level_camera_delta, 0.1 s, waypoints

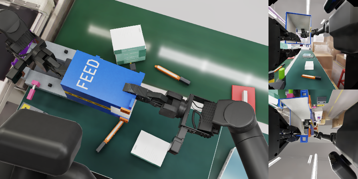R -21 781 283, -94 -7 34, 7 -100 -3, 4. L -194 910 351, 81 7 -59, -7 100 2, 30. Camera 1200, 0 94 34, 100 0 0

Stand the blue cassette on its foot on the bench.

R500500500500499500496 L512499491502498500499
